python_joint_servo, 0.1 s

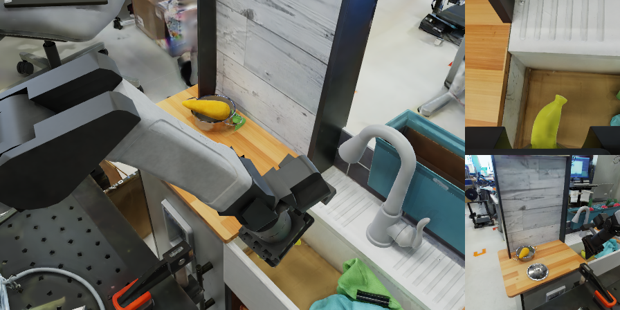R joints -14 162 111 -14 -16 -16, 529 -96 -16, 46 17 -87, 13 -98 -12, 27. Camera 238 -378 626, 43 56 -71, 79 -61 0
arm.servo_j([-0.243, 2.831, 1.945, -0.246, -0.278, -0.284])
arm.gripper.move(0.027)

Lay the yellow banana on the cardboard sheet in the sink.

arm.servo_j([-0.250, 2.910, 1.999, -0.200, -0.289, -0.298])
arm.gripper.move(0.021)
